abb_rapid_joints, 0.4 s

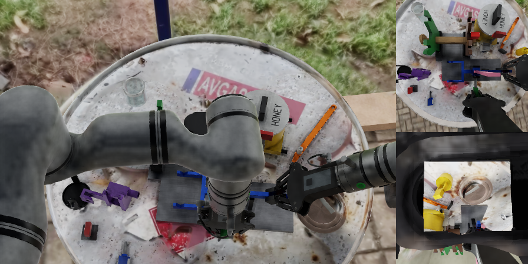R joints 35 98 -81 -75 -101 -93 -72, 352 -87 61, 3 71 -71, -100 4 0, 8. L joints -92 -94 136 79 92 88 95, 284 -4 66, 0 -1 -100, -5 -100 1, 15. Camera 12 29 846, 51 2 -86, 4 -100 0
T_ROB_R: MoveAbsJ [35.0,98.0,-81.5,-74.6,-100.6,-93.5,-72.3], vmax, fine, tool0;
T_ROB_R: g_MoveTo 8.0;
T_ROB_L: MoveAbsJ [-91.9,-94.0,135.7,78.7,92.3,87.7,95.3], vmax, fine, tool0;
T_ROB_L: g_MoveTo 14.6;

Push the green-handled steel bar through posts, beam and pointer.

T_ROB_R: MoveAbsJ [35.0,98.0,-81.5,-74.6,-100.5,-93.7,-72.3], vmax, fine, tool0;
T_ROB_R: g_MoveTo 0.0;
T_ROB_L: MoveAbsJ [-92.0,-94.1,135.8,78.4,92.8,87.6,95.4], vmax, fine, tool0;
T_ROB_L: g_MoveTo 0.0;
